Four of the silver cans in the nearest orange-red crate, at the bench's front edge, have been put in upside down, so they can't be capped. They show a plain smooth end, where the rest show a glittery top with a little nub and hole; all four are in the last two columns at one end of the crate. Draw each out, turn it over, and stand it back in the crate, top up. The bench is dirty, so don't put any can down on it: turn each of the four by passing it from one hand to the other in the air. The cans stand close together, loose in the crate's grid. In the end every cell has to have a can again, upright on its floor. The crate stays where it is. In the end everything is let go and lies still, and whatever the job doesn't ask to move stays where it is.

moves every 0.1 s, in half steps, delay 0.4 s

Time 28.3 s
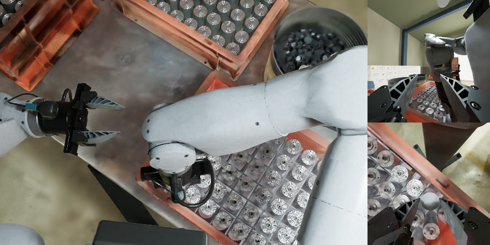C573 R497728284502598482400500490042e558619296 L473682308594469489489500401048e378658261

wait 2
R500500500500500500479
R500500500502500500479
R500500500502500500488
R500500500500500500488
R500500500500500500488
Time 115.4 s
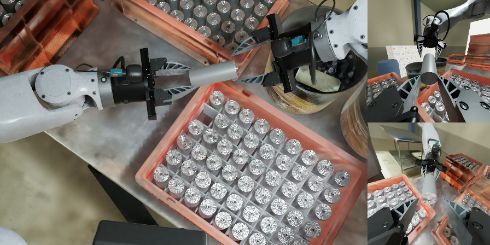C573 R524678333419559498479475595048e595610266 L508685330599506515515500401033e385646282

R495504495
R497502497
hold
hold
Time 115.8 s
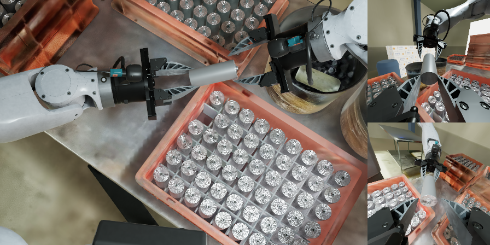C573 R523678333419559498479475595048e595610267 L508685330599506515515500401033e385646282

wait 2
R500502498500500500472
R500502498500500500472
R500502500500500500484
R500500500500500500488
R502500500500500500488
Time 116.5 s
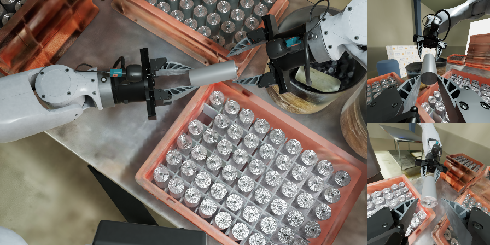C573 R522679333419559497479475595043e595610267 L508685330599506515515500401033e385646282

R502500500500500500488
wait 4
L500500498500500500516
L500500498500500500516
L498500500500500500512
L497502503
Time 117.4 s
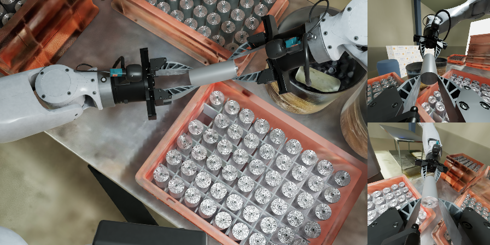C573 R522679332419559497479475595034e595610267 L508685330599506515516500401033e385646282

L497502505
L497502505
L497502505
L495504505
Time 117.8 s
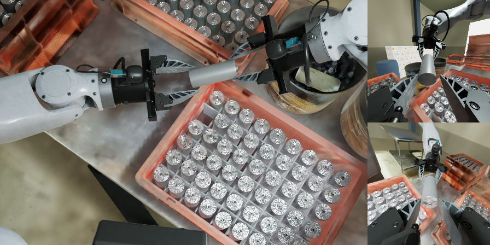C573 R522679332419559497479475595034e595610267 L508685329599505514514500401047e385646282

L495504503
L490504500
L487504499
L485506497
L483508496
R493506497503496497490 L476512495
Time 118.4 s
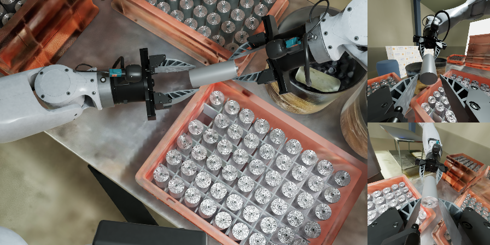C573 R522679332419559497479475595034e595610267 L507685330599505515515500401047e385646281

R488510494509490494490 L472512494
R483512490510486491490 L470512495
R484508491509488494490 L473512498
R484508491514484491490 L479512499
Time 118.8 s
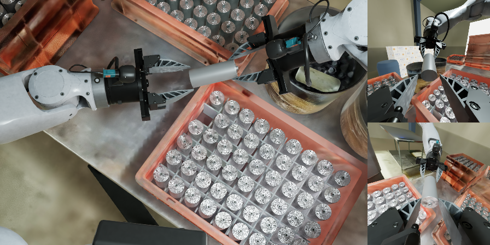C573 R523679332419559497478475594034e595610267 L504685330599505515515501401047e384646280

R484512491521478485490 L481510498
R479510490523474482490 L481508496
R480510492523472482490 L481508498
R482510492523472482490 L483510498
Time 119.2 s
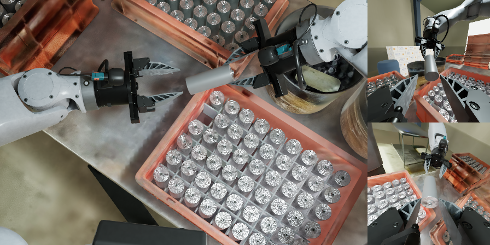C573 R521682331423564495469470590034e593609268 L499686329599505515515501401047e382645277

R484510491523472482490 L485508497
R484510491523472484490 L487508499
R484510493523474484490 L490506500
R488506494512484491490 L494506499
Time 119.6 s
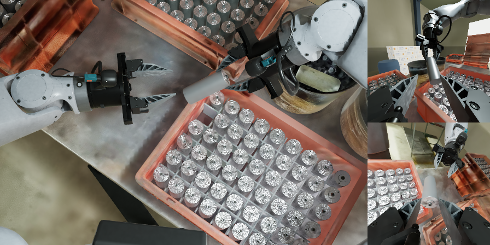C573 R519685330432573494452462580034e591606270 L496687328599505515515501401047e381645275

R488504494512484491490 L496506499
R491510496517480486490 L494506499
R488506494512484489490 L494506499
R491506496512484491490 L494506499
